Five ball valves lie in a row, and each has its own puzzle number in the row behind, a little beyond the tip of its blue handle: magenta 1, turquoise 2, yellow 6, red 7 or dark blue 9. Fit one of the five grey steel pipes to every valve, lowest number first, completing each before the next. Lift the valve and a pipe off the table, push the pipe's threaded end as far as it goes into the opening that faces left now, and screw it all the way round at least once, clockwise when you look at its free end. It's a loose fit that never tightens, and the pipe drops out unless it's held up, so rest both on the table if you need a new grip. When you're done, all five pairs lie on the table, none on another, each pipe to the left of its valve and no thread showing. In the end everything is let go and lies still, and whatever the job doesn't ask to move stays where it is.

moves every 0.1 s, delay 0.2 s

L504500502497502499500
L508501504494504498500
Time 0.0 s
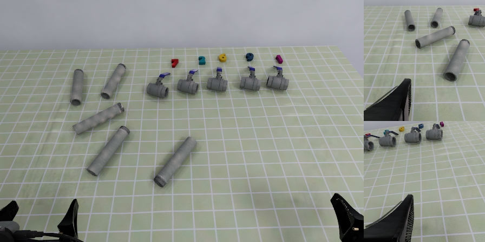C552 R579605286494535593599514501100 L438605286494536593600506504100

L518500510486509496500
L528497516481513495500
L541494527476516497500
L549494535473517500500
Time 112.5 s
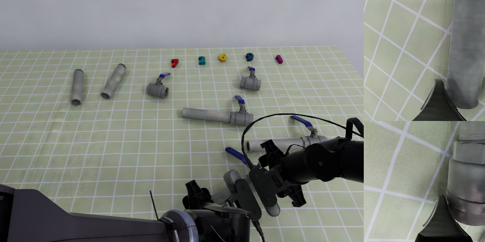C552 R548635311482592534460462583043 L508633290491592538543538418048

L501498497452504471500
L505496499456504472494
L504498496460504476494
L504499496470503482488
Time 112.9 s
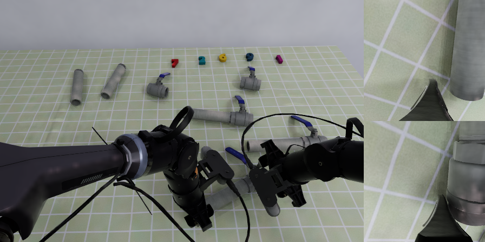C552 R548635311482592534460462583043 L506634290519597485544478413054

L504500495479503488491
L503500497489502493493
L501499498496501497500
hold
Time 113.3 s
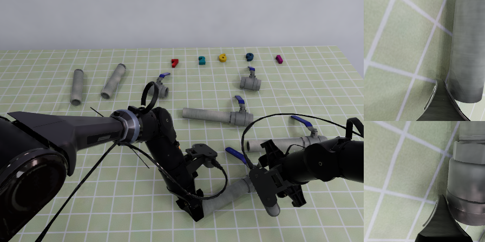C552 R548635311482592534460462583043 L507634289535581453535442426041

hold
hold
hold
L501499500504500502484
L502498501509499504484
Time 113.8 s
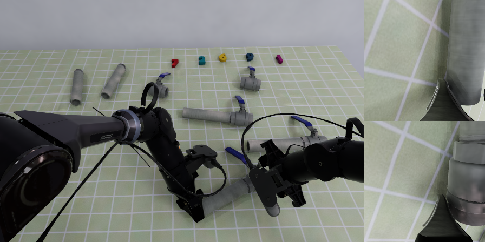C552 R548635311482592534460462583043 L507634288536579451533440427039

L503497503521498510492
L505497504531498514492
L507496505541497519492
L508496506548497521490
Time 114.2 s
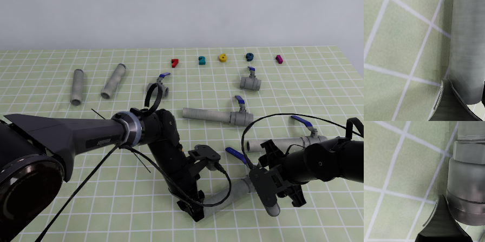C552 R548635311482592534460462583043 L507634288530587461537452421032

L508496507552498521490
L507496507553499521490
L507496507549500518490
L506497507545501516490
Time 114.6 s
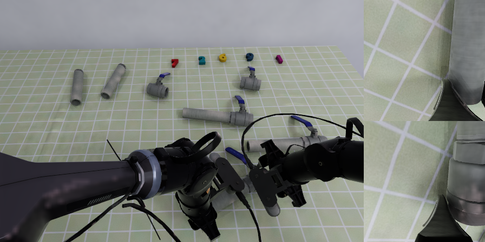C552 R548635311482592534459462583043 L507634288503600509546507411032

L506497507534501511490
L507497506525501507490
L507497505510502501514
L508497503498503495507
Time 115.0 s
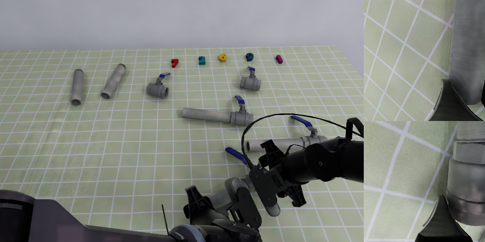C552 R548635311482592534459462583043 L507634289483584551539553425032

L507497502484503488510
L505496500473503483506
L502497498462503478514
L500499497456504475511
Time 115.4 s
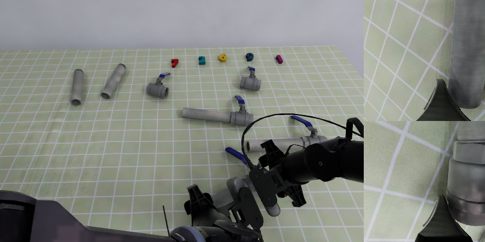C552 R548635311482592534459462583043 L508633290487587547540548422043

L501499497453505473505
L504497499453505471500
L506497499457504472494
L504500496460504476494
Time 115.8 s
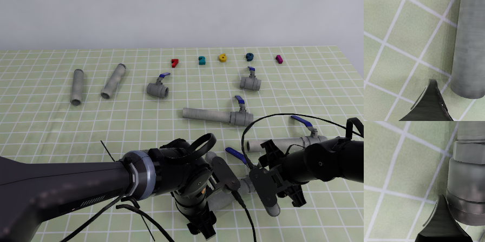C552 R548635311482592534459462583043 L506634289511599498545493411055

L504501496470503483488
L504501496479503488491
L503500497489502493495
L501500499495501497500
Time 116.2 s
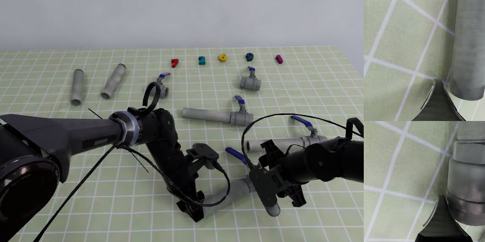C552 R548635311482592534459462583043 L506634289534584457536447424044

hold
hold
hold
hold
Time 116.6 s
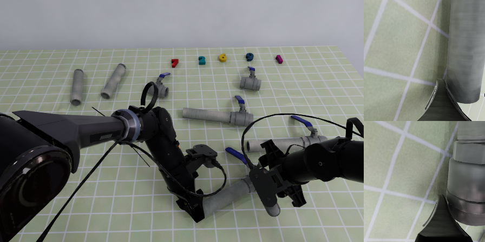C552 R548635311482592534459462583043 L507633288536579451533440427041

L501500500504500502482
L502499500509499504482
L503498503521498510491
L506497504531498514492
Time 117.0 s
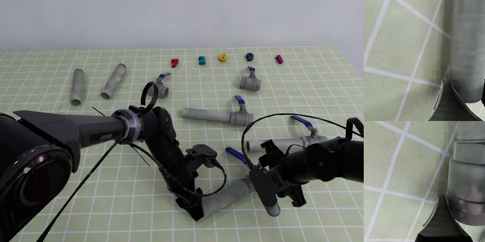C552 R548635311482592534459462583043 L507634288536580452534441427032

L507497505542497519492
L508496507548497521490
L507496506552498521490
L507496507554499521490
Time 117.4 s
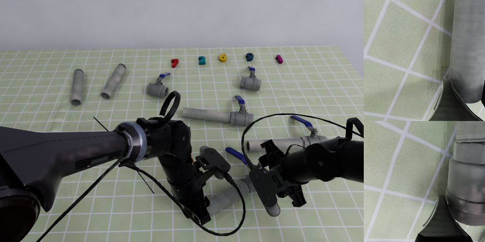C552 R548635311482592534459462583043 L507634288518596481543475414032

L507497507550500518490
L506497508546501516490
L507497507534502511490
L506498506525502507490
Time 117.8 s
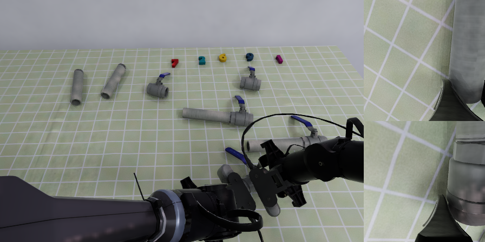C552 R548635311482592534459462583043 L507634288490593535543536417032

L507497504510502501514
L508496502499503496507
L507496501486503489510
L505496500477503484506
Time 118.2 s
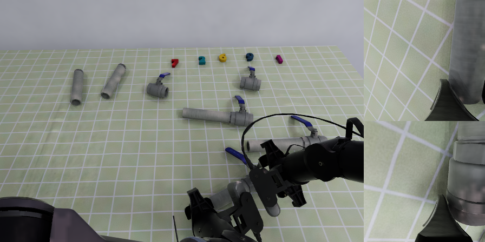C552 R548635311482592534459462583043 L508634289481581555537558427038

L502497498467503480514
L499499497461504478511
L498500496458505476505
L500499496458504475500
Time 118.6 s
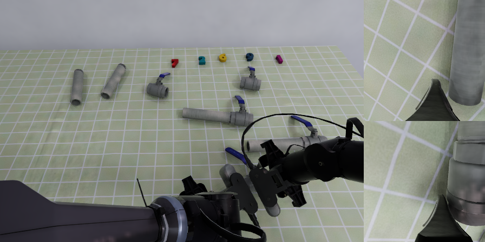C552 R548635311482592534459462583043 L507633290494595530544529415053

L505498498463504475495
L506499498466504478495
L505502496474503485488
L505502496482502489490
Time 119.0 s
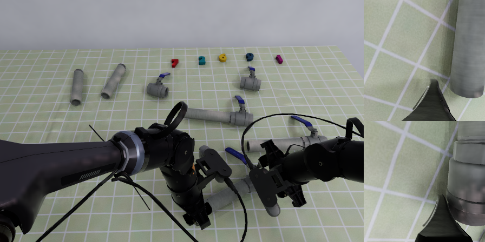C552 R548635311482592534459462583043 L506634289520596483543476413052

L503501497491501494492
L502500499496501497500
hold
hold
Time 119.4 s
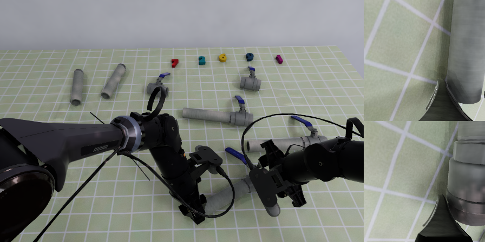C552 R548635310482592534459462583043 L507634288531588464538454420039

hold
hold
L502501501504500502483
R500499500 L504500502507500503483
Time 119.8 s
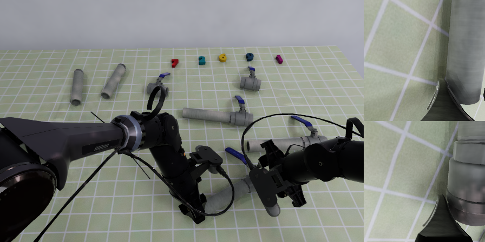C552 R548635310482592534459462583043 L507634288531588463537453420038

R500495500 L507495505515499508491
R500490500 L510490507523499512491
R495485502 L505484510529499514491
R489480505501501501490 L501478514532500514490
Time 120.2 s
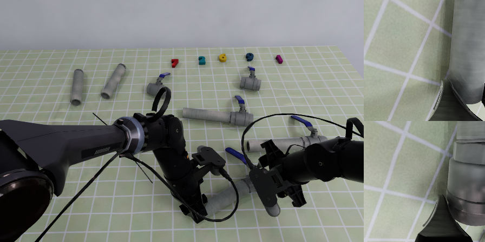C552 R548635310482593533459462583043 L507634288525592469540461417032

R476478514503503502490 L487479523533501512490
R465477523505505503490 L476482531535502510490
R454479530506507504490 L465486539533503506490
R447482533506508504490 L458490543530505504490
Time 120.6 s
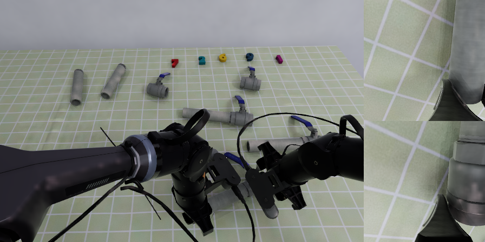C552 R546634308485595528459469585043 L504631289504600496540495408032

R444484533506508504490 L454491544521506501490
R442484533506508504490 L452491544514506498490
R441483533505508504490 L452490544510507496490
R441483532505509504490 L452490544508508495490
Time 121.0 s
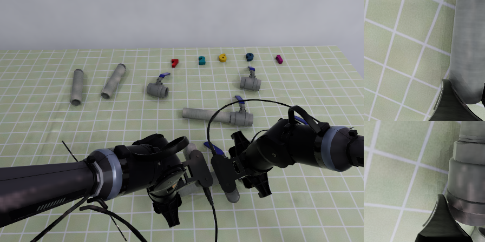C552 R530633315488595530465468588043 L487630299495598519532520407032

R442483531504509504490 L453490543507508495490
R442483531504509504490 L453490543507508495490
R443482532504508504490 L454489543507508495490
R443482532505509505490 L454488544508508496490
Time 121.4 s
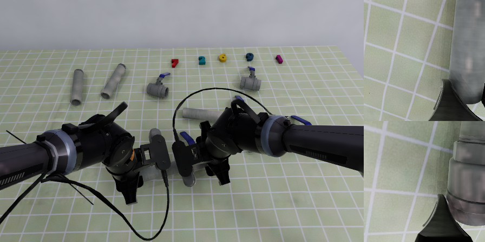C552 R512633323491595531472468590043 L468631310497598520524520405032

R446481530505508505490 L459488543508508496490
R449479530505508506490 L462488543508508497490
R458480525505506506490 L471490536508506497490
R466482521505505506490 L478492530507505498490
